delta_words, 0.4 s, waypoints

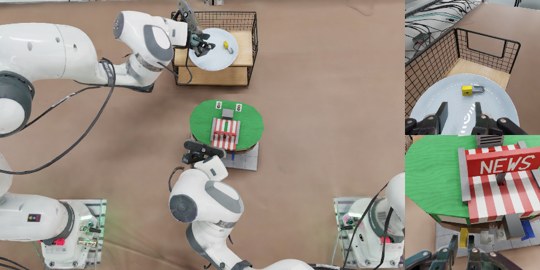R -14 941 247, 17 81 56, 96 0 -29, 16. L -1 836 629, 69 64 33, 43 0 -90, 36. Camera 1065, -3 95 32, 100 3 0

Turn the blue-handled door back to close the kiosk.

R right 12 near 6 tipnear 1 ccw 5 close 2 L right 0 close 1
